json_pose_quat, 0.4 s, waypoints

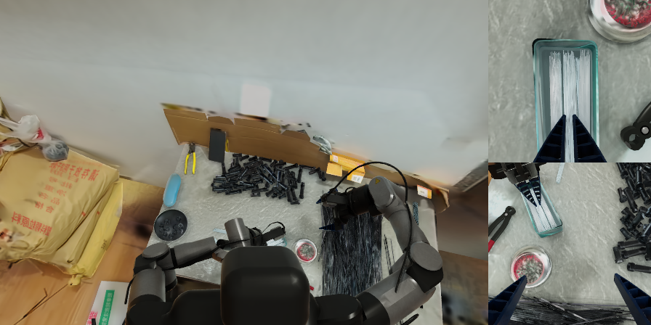R 394 -311 172, 2 59 -81, 100 -4 0, 98. L 317 -103 37, 16 -41 -90, -93 -37 0, 7. Camera -12 15 1313, 49 -3 -87, -4 -100 2
{"right": {"position": [0.394, -0.311, 0.172], "rotation": [0.215, -0.685, -0.660, -0.221], "gripper": 0.098}, "left": {"position": [0.317, -0.103, 0.037], "rotation": [0.128, 0.805, -0.548, 0.189], "gripper": 0.007}}

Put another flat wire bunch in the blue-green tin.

{"left": {"position": [0.323, -0.088, 0.061], "rotation": [0.135, 0.789, -0.571, 0.183], "gripper": 0.006}}
